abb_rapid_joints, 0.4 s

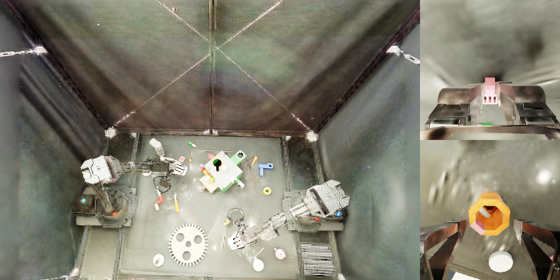R joints 23 6 27 1 57 88, -145 -157 70, -1 0 -100, 44 -90 0, 57. L joints 30 9 41 37 24 110, 238 174 14, 38 -15 -91, 38 93 0, 11. Camera -223 0 1250, 44 0 -90, 2 -100 1
T_ROB_R: MoveAbsJ [23.4,5.7,26.7,0.6,56.9,87.7], vmax, fine, tool0;
T_ROB_R: g_MoveTo 57.0;
T_ROB_L: MoveAbsJ [29.6,9.1,41.1,37.2,24.3,110.0], vmax, fine, tool0;
T_ROB_L: g_MoveTo 11.2;

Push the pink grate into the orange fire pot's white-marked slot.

T_ROB_R: MoveAbsJ [23.4,0.6,21.7,0.4,66.9,88.0], vmax, fine, tool0;
T_ROB_R: g_MoveTo 57.4;
T_ROB_L: g_MoveTo 0.0;
